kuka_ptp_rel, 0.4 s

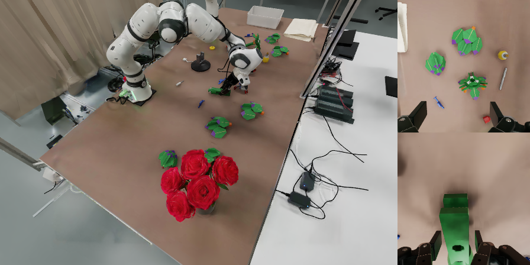R joints 16 49 15 -85 -5 100 13, 476 -246 23, -52 -18 -84, 34 -94 0, 52. L joints 0 0 -5 -94 -1 95 -5, 567 487 438, 2 -3 -100, 2 -100 4, 88. Camera 859 -1159 866, -32 51 -80, 86 50 -3

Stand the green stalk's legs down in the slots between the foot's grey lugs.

R: PTP_REL {A1 0.09, A2 0.02, A3 0.00, A4 -0.03, A5 -0.14, A6 0.01, A7 -0.16}
R: GRIP(12.0)
